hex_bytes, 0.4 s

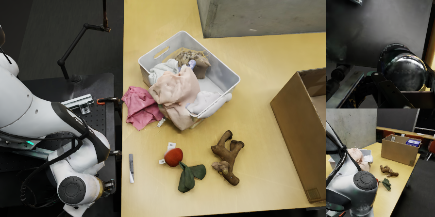R -248 982 152, -4 99 17, 97 0 24, 56. Camera 1041, 0 89 45, 100 0 0

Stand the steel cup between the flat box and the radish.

8437FE68A800800800D12
